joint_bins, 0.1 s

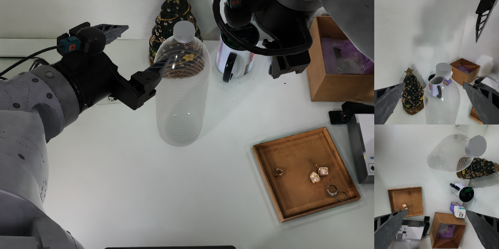R joints -94 81 107 -99 80 6 67, 384 -128 359, 24 4 -97, 94 22 25, 79. L joints 88 111 -86 -141 171 -34 -54, 397 35 330, 72 -62 -32, -65 -76 1, 79. Camera 0 3 847, 47 -4 -88, -2 -100 4

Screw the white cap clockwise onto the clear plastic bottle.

128 128 128 128 128 128 128 246 128 128 130 129 128 129 127 248
